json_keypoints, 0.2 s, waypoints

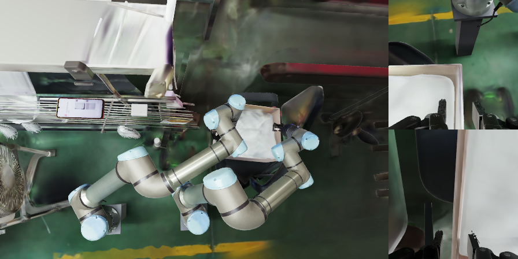R 501 -720 595, 45 0 -89, -1 100 0, 31. L 403 -378 606, -45 6 -89, 15 99 -1, 33. Camera 232 -97 1800, 20 -12 -97, -3 -99 11
{"right": {"points": [447.9, -720.2, 702.6, 501.7, -745.6, 595.3, 501.3, -695.0, 595.1]}, "left": {"points": [456.3, -385.8, 713.7, 406.8, -352.0, 606.4, 398.8, -404.5, 606.6]}}

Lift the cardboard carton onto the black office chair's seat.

{"right": {"points": [445.0, -718.9, 726.1, 499.0, -749.3, 619.0, 498.4, -688.9, 618.6]}, "left": {"points": [448.7, -383.2, 728.1, 399.9, -345.7, 620.7, 390.7, -405.4, 621.0]}}
